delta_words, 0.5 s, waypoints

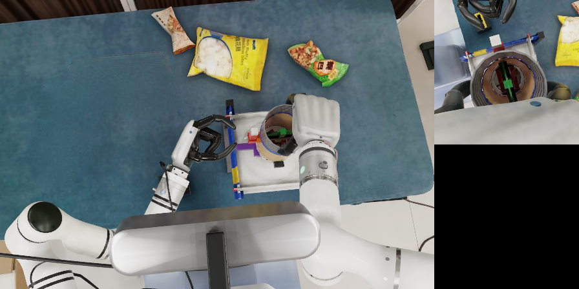R 137 716 197, -34 94 7, 18 0 98, 91, tips -2 78 138, -10 159 146, -18 69 92, -34 75 80, -50 77 69. L 35 755 192, 94 -34 7, -8 -1 100, 29, tips -1 97 119, 17 124 146, 21 69 88, 37 74 78, 53 78 69. Camera 1119, 0 97 23, 100 0 0

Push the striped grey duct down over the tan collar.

R down 3 away 1 tipaway 0 close 40t500500500i500500500 L right 1 near 1 tipaway 0 close 1t500500499i500499500m500500500
